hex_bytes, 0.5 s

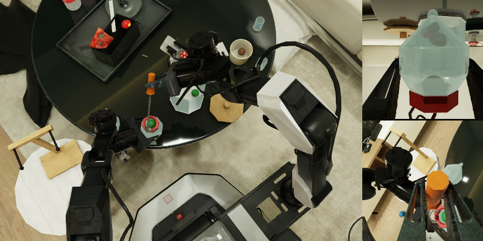R -80 711 316, -94 33 -6, 17 61 77, 16. L -95 896 247, 65 58 49, -61 1 79, 66. Camera 992, 0 96 29, 100 0 0

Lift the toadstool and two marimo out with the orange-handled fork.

81B8987FD8767FE8CDFFF8008008008008008007CD
